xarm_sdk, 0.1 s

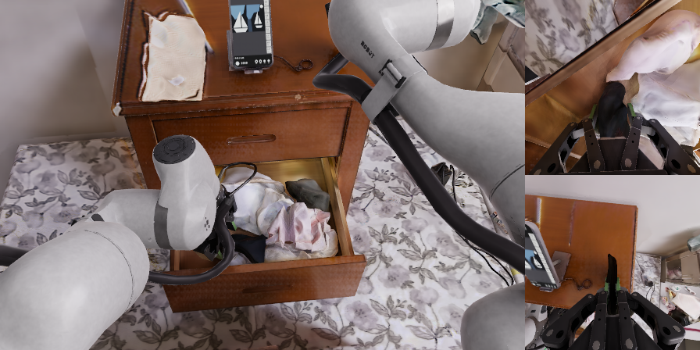R 621 -161 580, 54 12 -84, 23 -97 1, 15. L 394 85 197, 5 -16 -98, 91 -40 12, 65. Camera -118 15 1123, 60 -1 -80, -2 -100 0
right.set_servo_cartesian([620.7, -160.7, 580.3, 179.5, -33.3, 13.7])
right.set_gripper_position(143)
left.set_servo_cartesian([393.7, 84.7, 197.2, 173.3, 7.3, 65.3])
left.set_gripper_position(608)

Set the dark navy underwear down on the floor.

right.set_servo_cartesian([620.8, -160.6, 579.4, 179.8, -32.9, 13.5])
right.set_gripper_position(431)
left.set_servo_cartesian([395.5, 82.9, 194.3, 173.1, 7.2, 66.2])
left.set_gripper_position(227)
